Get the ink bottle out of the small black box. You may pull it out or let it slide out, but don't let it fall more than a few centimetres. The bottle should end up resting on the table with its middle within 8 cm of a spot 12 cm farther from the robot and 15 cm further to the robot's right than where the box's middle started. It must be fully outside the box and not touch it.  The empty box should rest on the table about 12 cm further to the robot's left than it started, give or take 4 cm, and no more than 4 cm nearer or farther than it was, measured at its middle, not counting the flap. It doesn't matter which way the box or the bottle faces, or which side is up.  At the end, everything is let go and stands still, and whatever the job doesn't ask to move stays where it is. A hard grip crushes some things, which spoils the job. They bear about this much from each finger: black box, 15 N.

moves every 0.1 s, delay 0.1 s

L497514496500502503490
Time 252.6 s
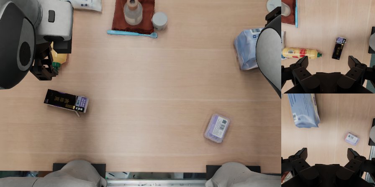C580 R570651300499600500501500400085e570566181 L446650299500600500501500400085e445567180

L495528492501503505490
L493545488502504508493
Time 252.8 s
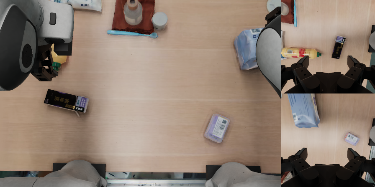C580 R570651300499600500501500400085e570566181 L445655298497600500498500400075e445567180

L491549486502505510500
L490551486502505511500
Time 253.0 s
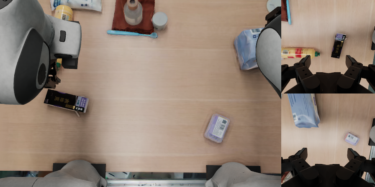C580 R570651300499600500501500400085e570566181 L443666294490599501494501400075e446567179

L491550487502505510500
L491551488502505510500
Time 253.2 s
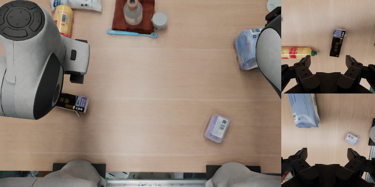C580 R570651300499600500501500400085e570566181 L441676291483598503490501400075e448567180

L490551488501505510500
L490551488502505510500
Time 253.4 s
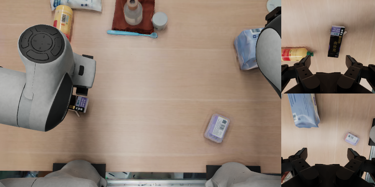C580 R570651300499600500501500400085e570566181 L440684289477597504487501401075e448565183

L492551488502506510500e364504567
L490552486503507510500e352524568
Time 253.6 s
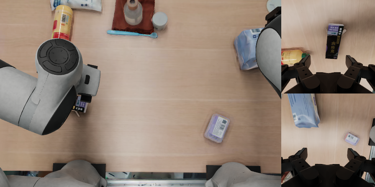C580 R570651300499600500501500400085e570566181 L439690288473596504485500401075e440563189

L487568481503507513500e370527585
L488572483503507513500e397524592
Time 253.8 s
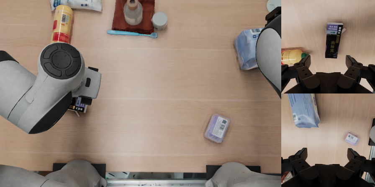C580 R570651300499600500501500400085e570566181 L438692286471596504484499401075e425565192

L489570485504507512500e427518591
L490556489504506510500e451513575
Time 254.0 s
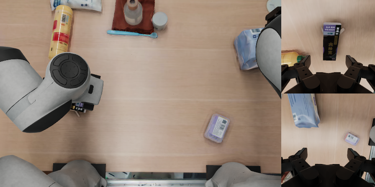C580 R570651300499600500501500400085e570566181 L437701284466594505481499402075e411568202

L492540493503504507500e472509555
L495523497502502504500e487505532
